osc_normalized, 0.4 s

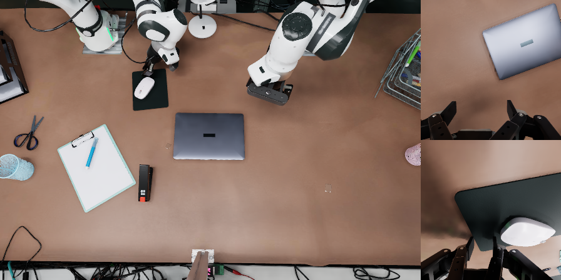R 178 -286 18, 14 -56 -82, 99 0 17, 37. L 420 225 224, 0 0 -100, -36 -93 0, 88. Camera 858 28 1039, -31 0 -95, -1 100 0

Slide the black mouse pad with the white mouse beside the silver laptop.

[0.111, 0.022, -0.020, -0.002, -0.002, -0.008, 0.16, -0.003, 0.000, 0.006, 0.000, 0.000, 0.000, -1.00]
